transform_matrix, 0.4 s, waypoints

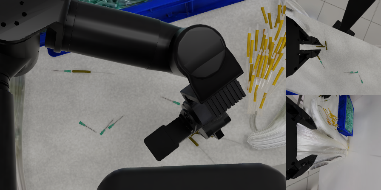R 266 -449 167, 75 30 -59, 38 -92 2, 103. L 226 0 28, -6 9 -99, 78 63 1, 19. Camera 144 -17 866, 17 18 -97, 4 -98 -17
right matrix: 0.537 0.382 0.752 0.266 0.239 -0.924 0.298 -0.449 0.809 0.020 -0.587 0.167; gripper: 0.103
left matrix: -0.625 0.778 -0.062 0.226 0.773 0.628 0.089 0.000 0.108 0.008 -0.994 0.028; gripper: 0.019

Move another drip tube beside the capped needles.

left matrix: -0.629 0.774 -0.074 0.222 0.769 0.633 0.083 -0.001 0.111 -0.004 -0.994 0.020; gripper: 0.020
